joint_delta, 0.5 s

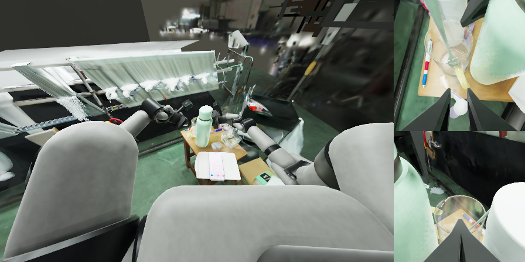R joints -15 25 -20 -94 18 7 -61, 575 6 132, 17 96 -23, 98 -18 1, 0. L joints -16 48 -18 -131 23 62 -35, 525 100 142, 38 -54 -75, -83 -56 -2, 18. Torso joints 300. Base. Camera 63 57 556, 70 -2 -71, -1 -100 2

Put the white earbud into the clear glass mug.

R504495498512496490503500 L295438359711377381277495 B500500500
